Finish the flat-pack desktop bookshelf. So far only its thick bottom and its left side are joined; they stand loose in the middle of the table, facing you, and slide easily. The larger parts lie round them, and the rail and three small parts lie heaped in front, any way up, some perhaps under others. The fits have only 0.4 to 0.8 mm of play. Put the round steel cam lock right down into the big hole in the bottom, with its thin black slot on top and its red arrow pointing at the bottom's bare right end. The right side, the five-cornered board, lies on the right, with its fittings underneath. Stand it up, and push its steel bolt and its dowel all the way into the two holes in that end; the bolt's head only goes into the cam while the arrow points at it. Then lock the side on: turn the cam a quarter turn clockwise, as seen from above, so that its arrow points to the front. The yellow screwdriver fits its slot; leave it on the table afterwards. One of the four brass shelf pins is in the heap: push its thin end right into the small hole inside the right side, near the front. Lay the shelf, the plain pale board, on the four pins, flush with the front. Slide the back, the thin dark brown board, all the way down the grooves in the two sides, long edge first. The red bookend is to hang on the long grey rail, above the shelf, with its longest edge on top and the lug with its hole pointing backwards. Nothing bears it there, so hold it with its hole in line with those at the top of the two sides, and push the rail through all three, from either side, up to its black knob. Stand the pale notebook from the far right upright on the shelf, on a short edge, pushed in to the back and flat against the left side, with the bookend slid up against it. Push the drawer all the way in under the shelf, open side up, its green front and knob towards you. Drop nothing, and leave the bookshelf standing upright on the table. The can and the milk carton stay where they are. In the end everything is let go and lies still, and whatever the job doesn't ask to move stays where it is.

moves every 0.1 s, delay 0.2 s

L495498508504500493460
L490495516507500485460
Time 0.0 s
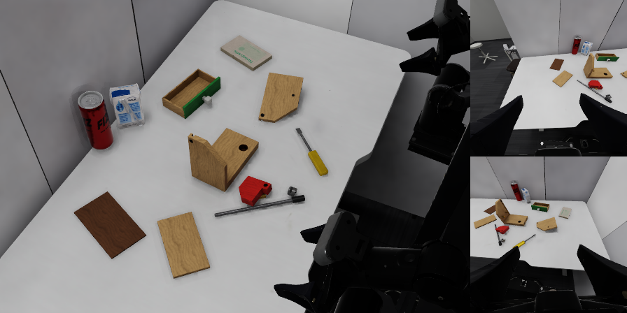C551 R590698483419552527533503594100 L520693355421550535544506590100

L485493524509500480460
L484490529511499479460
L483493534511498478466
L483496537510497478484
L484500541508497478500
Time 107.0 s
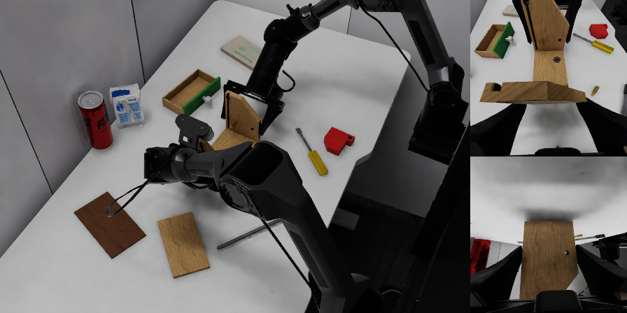C551 R504743470459561432586501449091 L486742441535575557586500449088

R502503502
R503503504 L497500498
R503504504 L497500498
R503503503 L497500499
R502503502 L498500499
R501502502 L497500499
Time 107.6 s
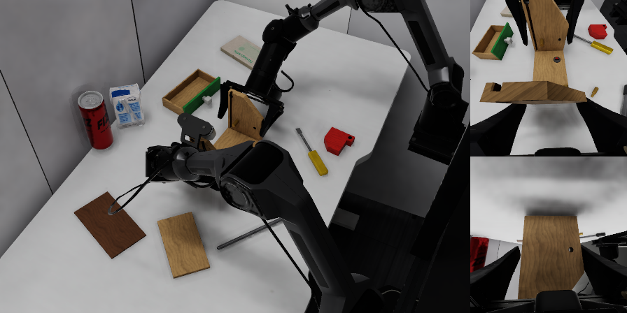C551 R503742468459560431586501449099 L487742441535575557585500448088

R500501502 L498500499
R500501502
hold
hold
hold
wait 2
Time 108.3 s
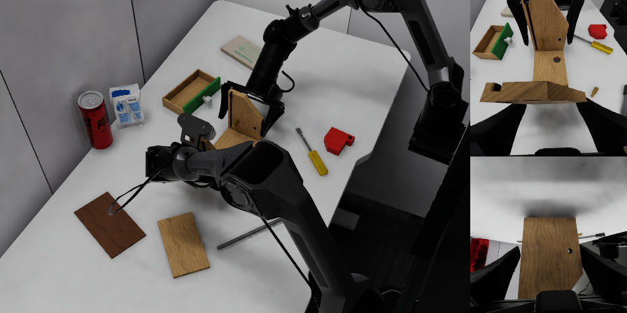C551 R503743469459560431586500449099 L487742441535575557585500448088

R505491508
R510482516
R523479517504496501500
R535481512508491502500
R530488505507490502500
R532491499508486503500
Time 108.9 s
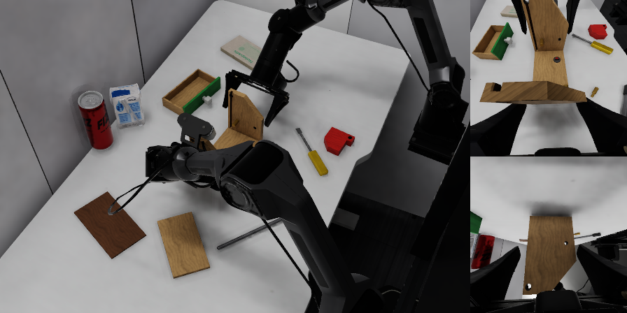C551 R509737475459563434587505451099 L487742441535575557585499448088

R535492497510483505500
R538492494512480506500
R536492492513479506500
R532494489512478506500
R529495488512477506500
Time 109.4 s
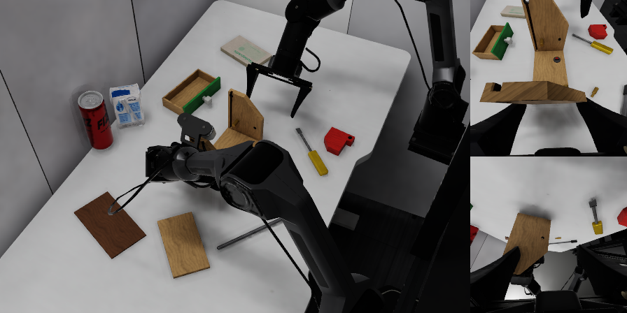C551 R522734475468571438594517472099 L487742441535575557585499448088

R526496486511476506500
R524496485510476506500
R521497485510476506500
R519498484510476505500
R517499484509476505500
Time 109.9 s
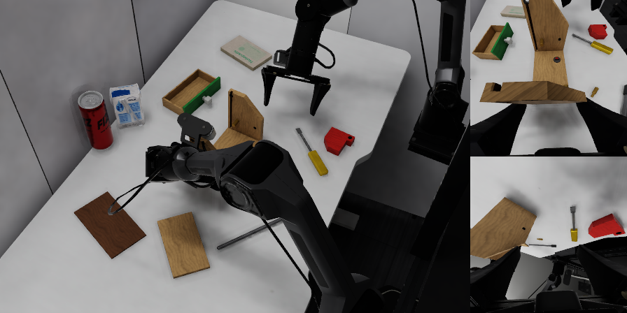C551 R532732472480579443596528505099 L487742441535575557585499448088

R516499485509475505500
R515500485508475505500
R514500485508475505500
R512501485508475504500
R511501486508475504500
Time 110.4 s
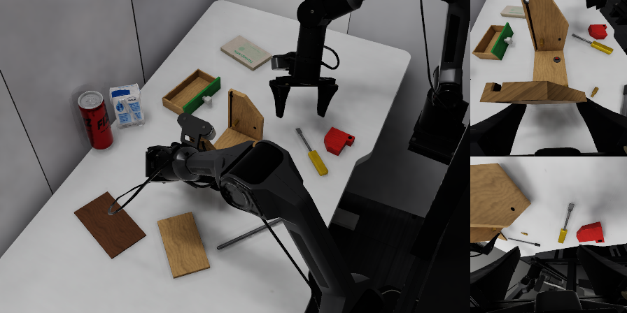C551 R537732466491586449586532539099 L487742441535575557585499448088

R510501486508475504500
R508500487508475505500
R507500487508474505500
R506500488507474505500
R506501488507474504500
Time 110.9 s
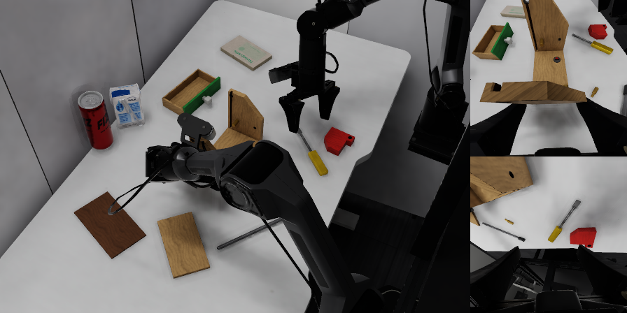C551 R542734461502591458566530569099 L487742441535575557585499448088

R506502489507475503500
R506503489507475503500
R506505489507474503500
R506506490507474502500
R506506490507474501500
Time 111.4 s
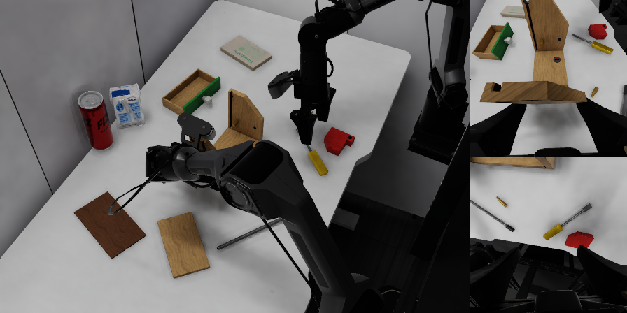C551 R544735457509595469537526589099 L487742441535575557585499448088

R506506491507474501500
R506507491507474501500
R506507492507475501500
R505507493508475501500
R505507493508475500500
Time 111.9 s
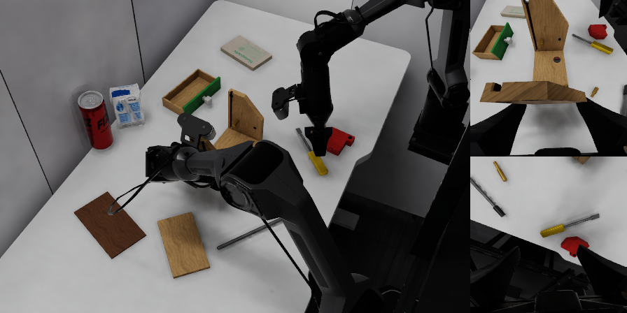C551 R547737453515597483503517598099 L487742441535575557585499448088

R504506493508474500500
R504506494507474500500
R504506494507474500500
R504507495508475499500
R504507495508475499500
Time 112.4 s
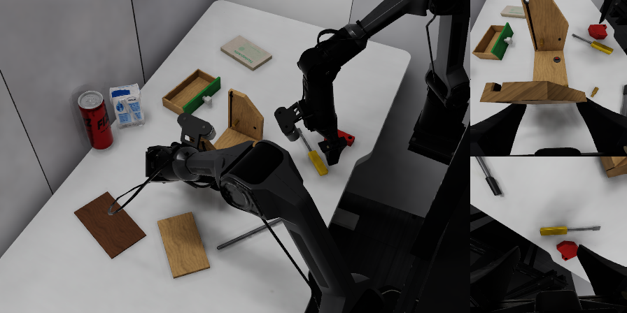C551 R549740451516599498469507595099 L487742441535575557585499448088

R503506496508475499500
R503505497508474499500
R503505497509474498500
R503506497509475498500
R502506497509475498500
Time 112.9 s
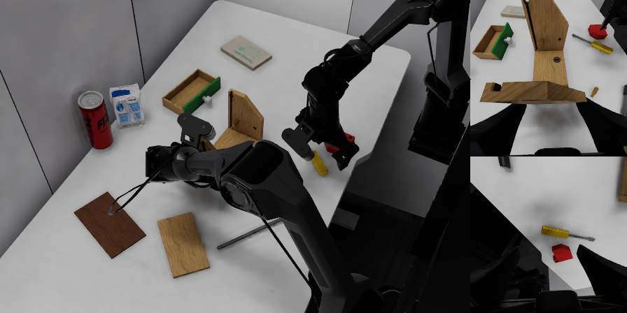C551 R550742449514598515436497576099 L487742441535575557585499448088

R501505498509475498500
R501505498510475498500
R502505498510475497500
R502505499510476497500
R502504499510476497500
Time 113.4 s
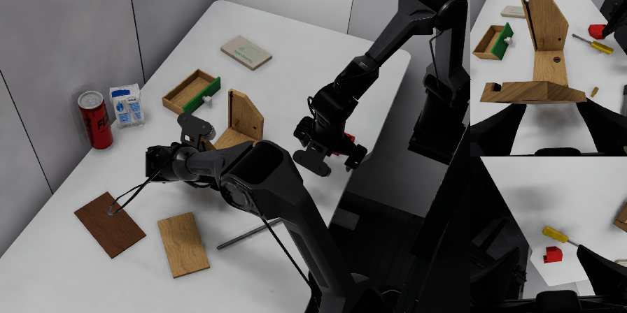C551 R551744448508595530414491550099 L487742441535575557585499448088

R502504500511476496500
R502505500512476496500
R502505501512476496500
R502504501512476496500
R502503500512476496500
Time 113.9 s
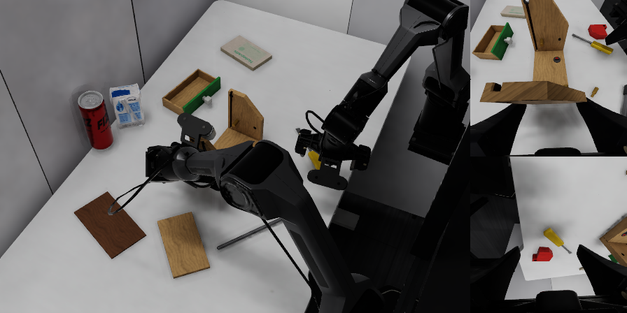C551 R550746447499591541403489521099 L487742441535575557585499448088

R501503500513476495500
R500503500513476495500
R500502500513476495500
R500502500513477496500
R500502500513477496500
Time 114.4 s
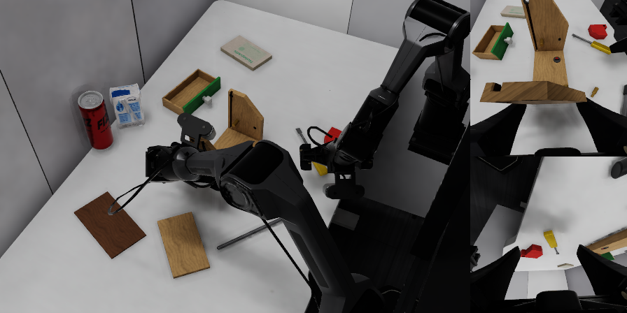C551 R550747445487585551401493486099 L487742441535575557585499448088

R500502501510484497500
R501501502507491498500
R501501502504497499500
R502501502503499499500
R502501502503499499500
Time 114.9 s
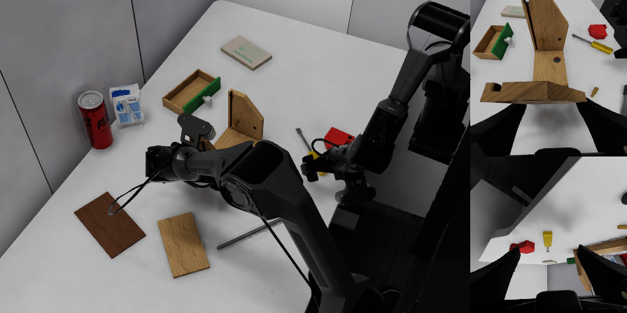C551 R549747445479581555406498467099 L487742441535575557585499448088

R502501502503499499500
R501500502503499499500
hold
hold
hold
hold
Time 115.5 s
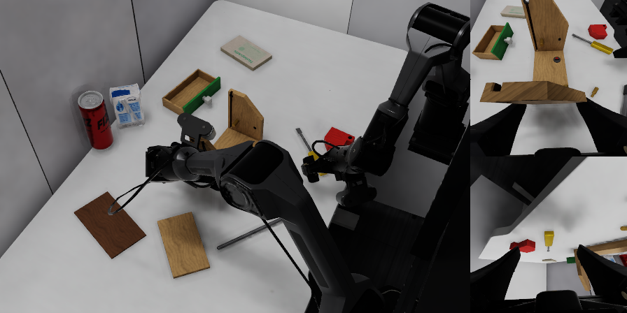C551 R550747446479579558406500466099 L487742441535575557585499448088

hold
R500500499500500500460
R500500499500500500460
R500500499499500500460
R499500499499500500473
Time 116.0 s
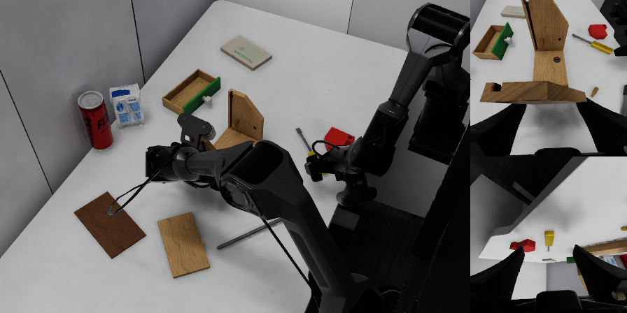C551 R550747446479579558406500466064 L487742441535575557585499448088

R499500499499500500486
hold
hold
hold
hold
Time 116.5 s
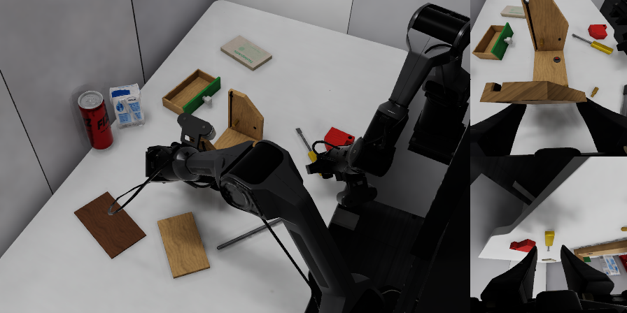C551 R550747446479579558406500466037 L487742441535575557585499448088

R497507504
R496512507499501501500
R495515509
R497515511
R498514510
R499512509
R499511508
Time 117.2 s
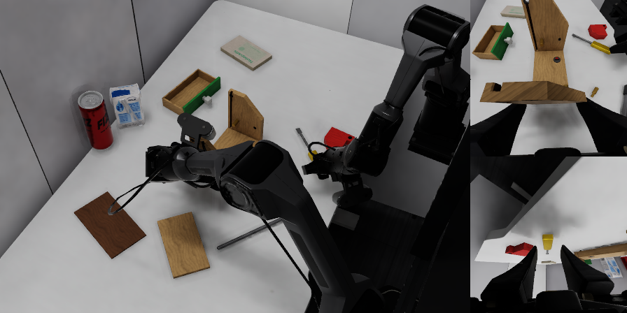C551 R548751448479579557406499466037 L487742441535575557585499448088

R500508507
R500508507
R500509507
R500509507
R501507506
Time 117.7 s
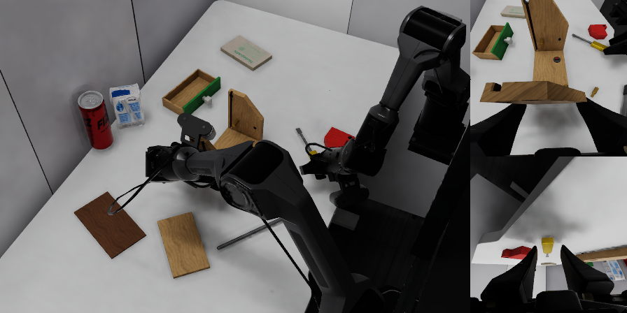C551 R547754450479579557406499466037 L487742441535575557585499448088

R502505505
R502504504
R502503503
R502503503
R502503503
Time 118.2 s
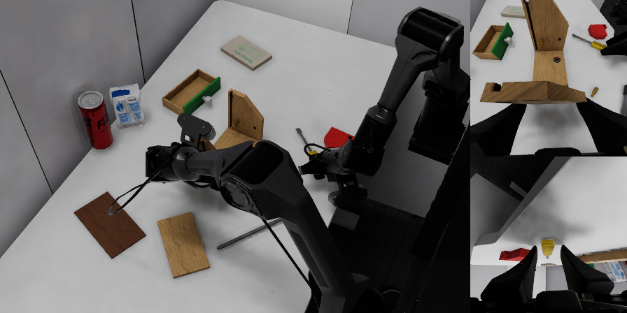C551 R547755451479579557406499466037 L487742441535575557585499448088

R501503503
R501502502
hold
hold
hold
R501501500501500500471
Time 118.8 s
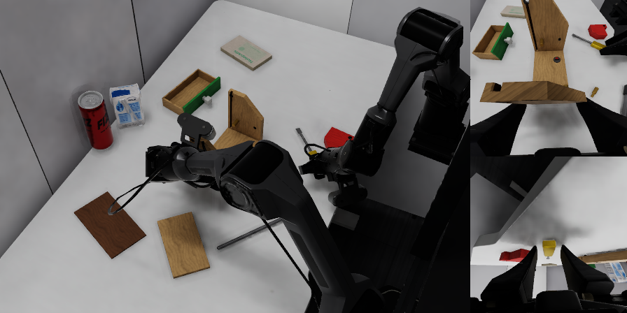C551 R547755451479579557406499466037 L487742441535575557585499448088

R500500500501500500471
R501500500500500500486
R501500500500500499488
R501500500500500499488
R501500500500500500488
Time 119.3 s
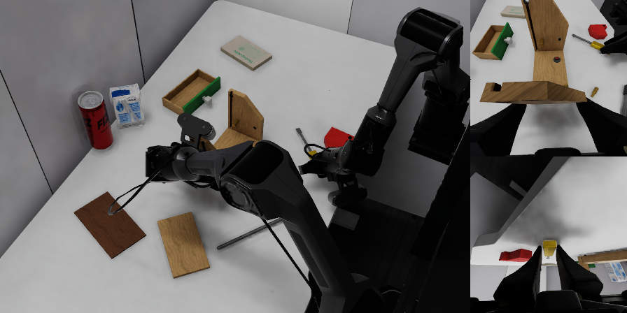C551 R547755451479579557406499466021 L487742441535575557585499448088

R501500500
R501500500
R500500500
hold
R501491498 L497500498
R502481496 L495499497500499500500
R499469494493503501490 L495499497
R495458492487505502490 L497499499
R491454490481507504490
R490454490479509504490
R490456490478509504490
R490458490478509504490
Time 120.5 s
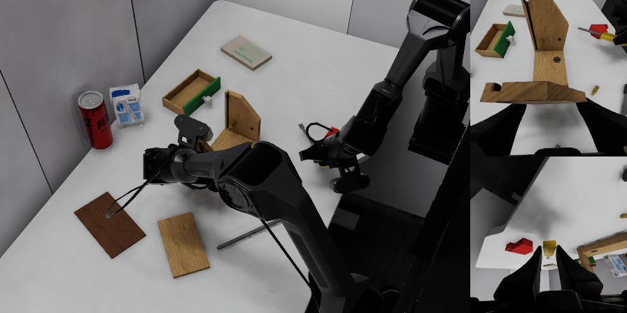C551 R547742448481588544404492474021 L486742440534575557586499449088

R489460491477508505490
R488462490476508506490
R485464491476508506490
R483465491475508507490
R481467492475508507490
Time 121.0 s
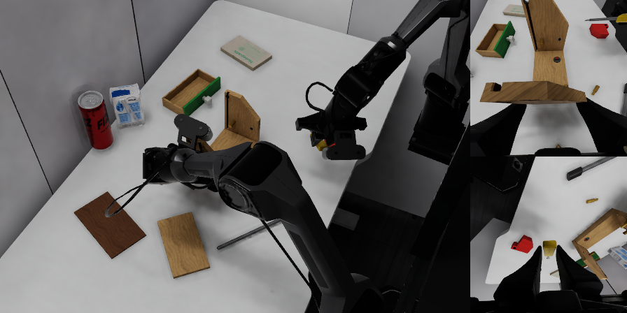C551 R544729447482596519402484491021 L486742440534575557586499449088

R480468494475508507490
R478470495476508507490
R476471497476508508490
R474473499476508509490
R471475501476508509490
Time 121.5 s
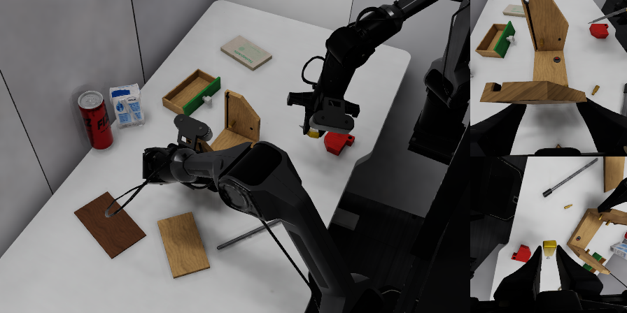C551 R538721446479597491403480511021 L486742440534575557586499449088

R468477503476508509490
R466479505476508509490
R462482508476508509490
R459486510477508509490
R458490512478508509490
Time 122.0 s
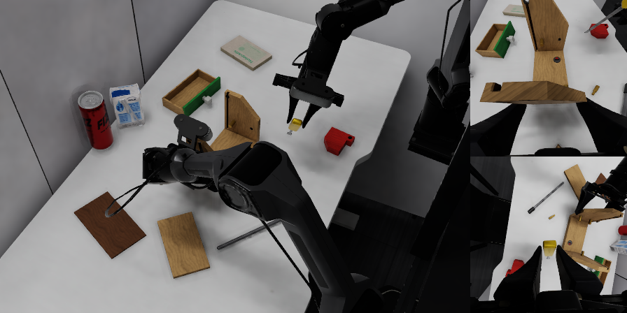C551 R528717449471589464406481530021 L486742440534575557586499449088

R460491512481508508490
R466491510484506508490
R470491509488505507490
R475491507490503506490
R478491506492503505490
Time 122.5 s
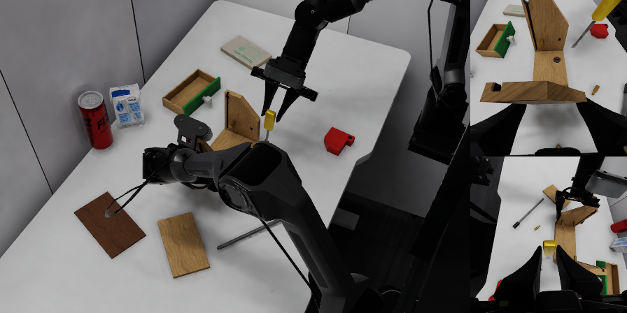C551 R516719454462576447411486544021 L485742440534575557586499449088

R481491506493502505490
R484490504494502505490
R487490503495501504490
R488490502495501504490
R488490502495500504490
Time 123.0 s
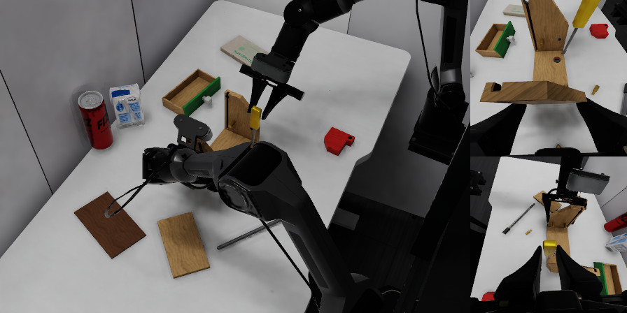C551 R510720456457570443414488549021 L485742440534575557586499449088

R489489502495500504490
R491489500496500503490
R494490499497499503490
R495490499498499503490
R496490499499499503490
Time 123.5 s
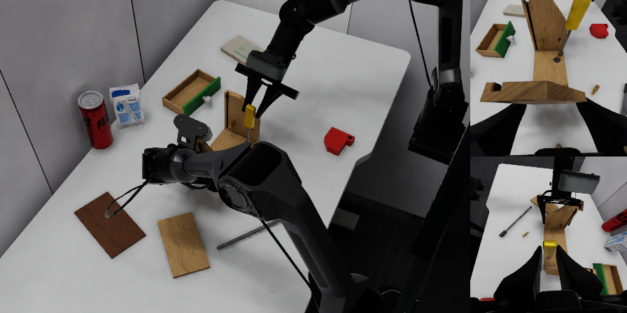C551 R507720457456567441415489551021 L485742440534575557586499449088

R496490499499499503490
R496490499499499503490
R497491499
R498493499
R499496499
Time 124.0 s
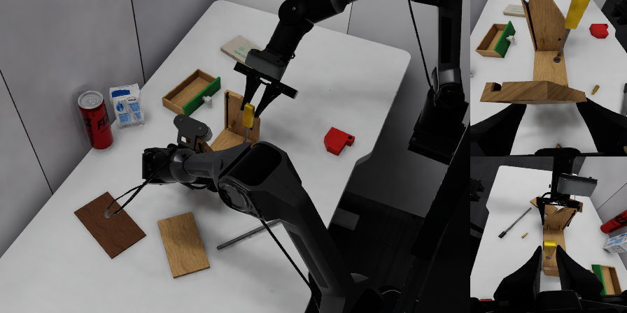C551 R507719457455566440414488550021 L485742440534575557586499449088

R499497500
R500498500
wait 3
R499501501
R499503501500499499490
R498505501
R498507501501499498490
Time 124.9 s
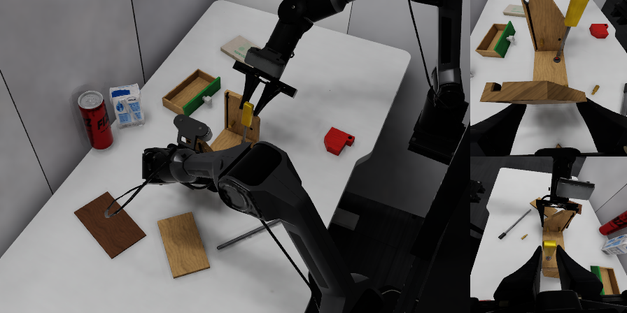C551 R506718457455565439414487550021 L485742440534575557586499449088

R499509501
R500509500
R501509500
R501510500
R501509499
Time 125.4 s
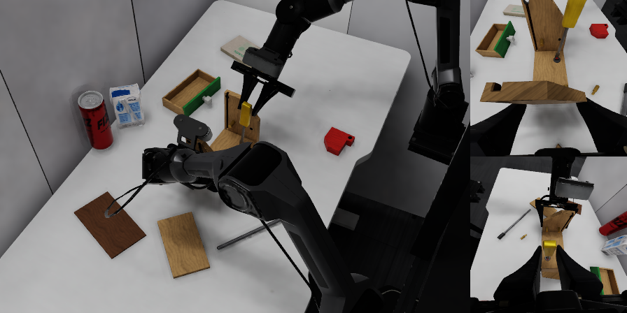C551 R505718457455565439414488550021 L485742440534575557586499449088

R501509499
R501508499
R500508499
R500508499
R500508499
R500508499
R500508499
R500508498
R500507499
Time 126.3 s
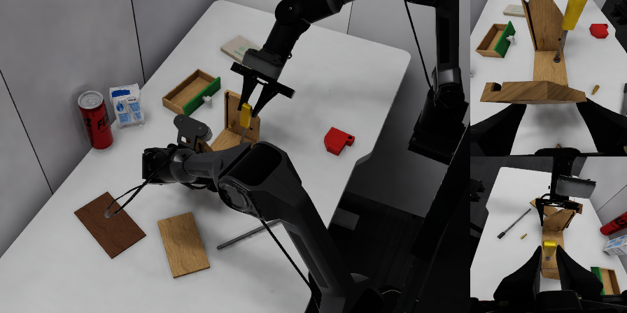C551 R505719457456566439414488549021 L485742440534575557586499449088

R501505499
R502503499
R502503499
R503502499
R503502499
R504502499
R503503500
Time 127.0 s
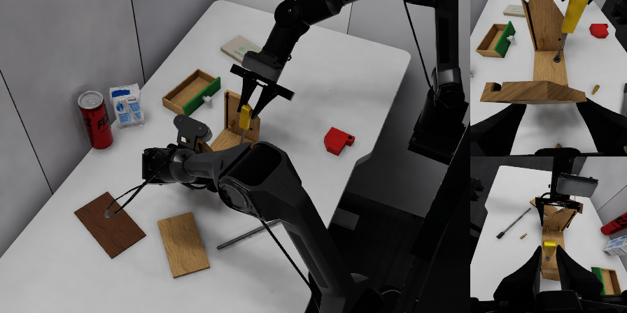C551 R505720457456566439414488549021 L485742440534575557586500449088

R503503500
R502504501
R502504501
R502504501
R502505501
R502505501
R502505501
R502505502
R501504501
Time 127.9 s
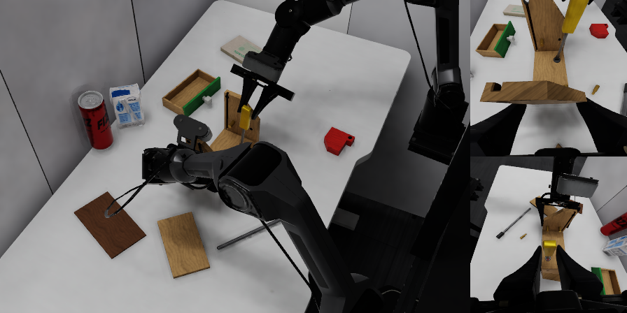C551 R505720457456566439414487549021 L485742440534575557586500449088

R501504501
R502504501
R502504500
R501504500
R501503500
R501503500
R501503500
R501503500
R501503500
R501503500
R501502500
R501502500
R501502500
R501502500
R501502500
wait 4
R501500501
R501498501
R502496502
R501495502
R501495502
R500495502
R500497502
R500498502
R500498501
R500498500
hold
R500498500
R500499499
hold
hold
hold
R499499499
R499500499
R500499499
R501499499
R501499499
R502498498
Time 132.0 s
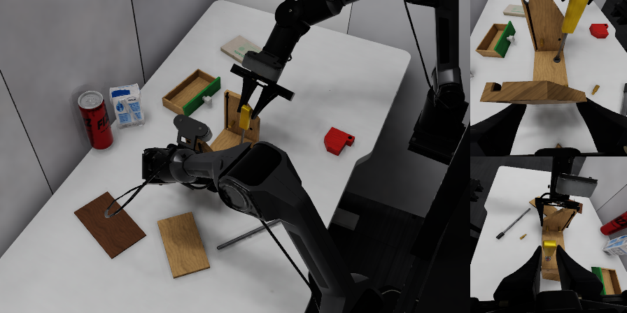C551 R505720457456566439414488550021 L485742440534575557586499449088

R502498498
R503498498
R502499499
R502499499
R502500499
R502500500
R501501500
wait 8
R501499501
R502498502
R502496502
R502495502500499499490
R502495502
R501496502
R500497502
R499498502
R499498501
R499498500
hold
R499498500
R499498499
R499499499
hold
hold
R498499499
R498500499
R499499499
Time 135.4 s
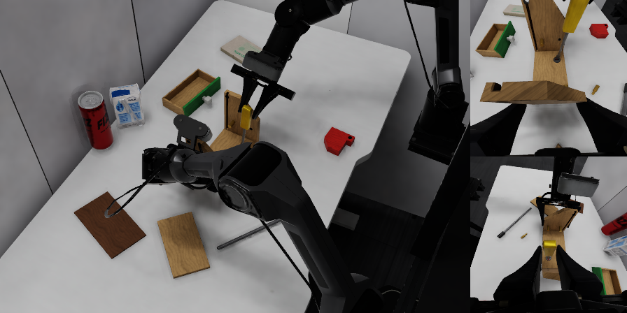C551 R505720457456566439414489549021 L485742440534575557586499449088

R500499499
R501499499
R501499498
R502498498
R502498498
R502499499
R502499499
R501500500
hold
R501501500
R500502500
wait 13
R501500501
R501498502
R500497502
R500495502
R500496501
R499496501499500501490
R499497501
R499499501
R499499500
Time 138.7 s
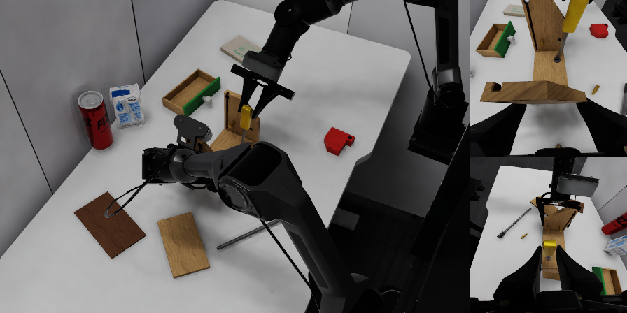C551 R505720457457566439414488549021 L485742440534575557586499449088

R499499500
hold
R499499499
hold
R498500499
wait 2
R498500499
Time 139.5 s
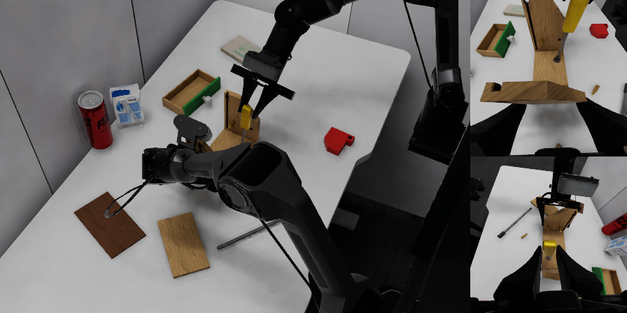C551 R505720457456566439414488549021 L485742440534575557586499449088

R498501499
R499500499
hold
R500500498
R501499498
R501499498
R502499497
R501499498
